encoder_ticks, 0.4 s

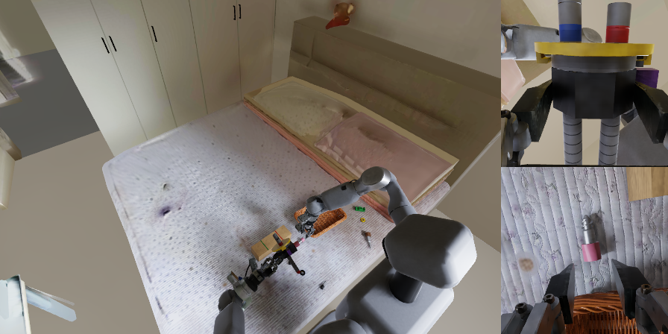R joints 33 60 -113 78 55 -23 -31, 492 -202 66, 0 6 -100, 100 -4 0, 36. L joints -19 -24 92 -95 -121 6 82, 359 121 463, 2 -92 39, -53 32 79, 64. Camera 41 520 1495, 56 -40 -73, -58 -81 0
2423,2736,765,2938,2675,1784,1690,36,1834,1775,3093,972,672,2117,2983,64

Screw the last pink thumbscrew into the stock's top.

2412,2744,764,2925,2671,1787,1694,37,1834,1775,3093,972,672,2117,2983,45
